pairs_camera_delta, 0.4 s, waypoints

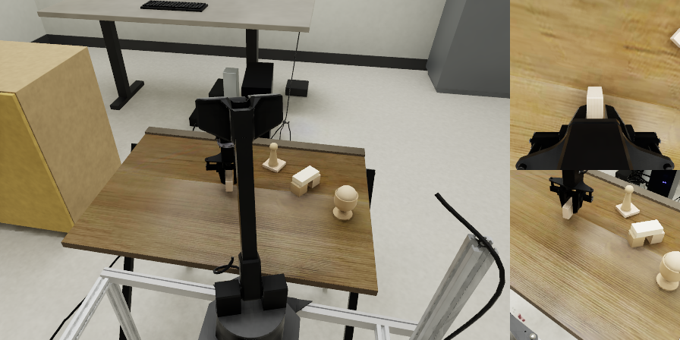R -60 16 822, -1 78 63, 100 -2 4, 16. Camera 562, 0 -78 -62

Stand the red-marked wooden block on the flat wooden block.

position x=+31 y=-36 z=-27 rotation rx=-0.1 ry=+10.7 rz=+8.4 grip=-15
